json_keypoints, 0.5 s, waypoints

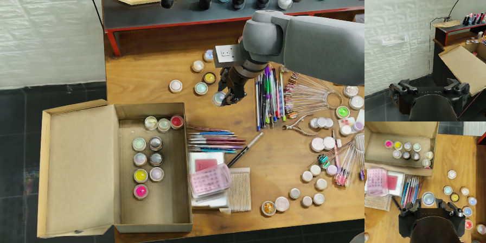R 494 -114 143, 0 24 -97, 100 -2 -1, 38. L 296 595 266, 72 -37 -59, -46 -89 -1, 102. Camera 94 63 1201, 32 -6 -95, -18 -98 0
{"right": {"points": [494.0, -142.0, 259.8, 465.1, -113.1, 143.3, 522.7, -114.0, 143.0]}, "left": {"points": [209.3, 639.9, 336.8, 267.5, 541.4, 266.0, 323.9, 649.3, 266.9]}}

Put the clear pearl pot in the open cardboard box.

{"right": {"points": [372.5, 13.5, 268.0, 336.9, 27.0, 151.4, 381.8, 50.4, 151.3]}}
